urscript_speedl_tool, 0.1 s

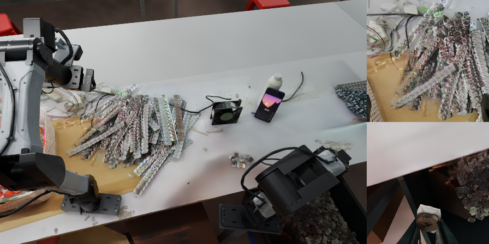R 420 799 270, -1 100 6, 100 2 -7, 17. L -319 519 501, 4 87 49, 100 0 -9, 98. Camera 842, 2 82 57, 100 -3 0

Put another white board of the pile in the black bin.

speedl(in_tool([-0.025, 0.149, 0.032, -0.09, 0.09, 0.56]), a=5) # right
rq_move(230) # right
speedl(in_tool([0.000, 0.000, 0.000, 0.00, 0.00, 0.00]), a=5) # left
rq_move(0) # left
